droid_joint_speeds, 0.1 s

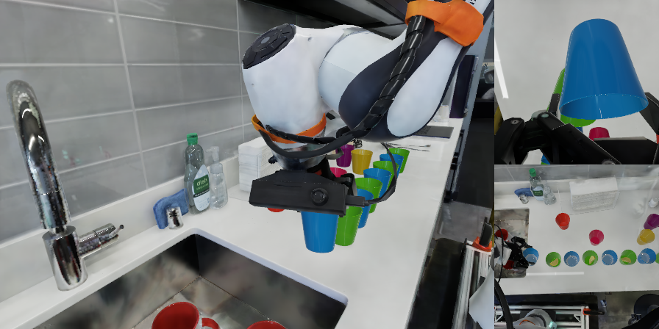R joints 3 -13 19 -163 -37 134 126, 317 22 116, 3 -52 -85, 97 22 -10, 78. Camera 103 470 375, 63 -71 -31, -75 -66 -4

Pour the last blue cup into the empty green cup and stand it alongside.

[-0.12, 0.48, 0.37, 0.09, -0.71, -0.30, 0.89, 0.58]
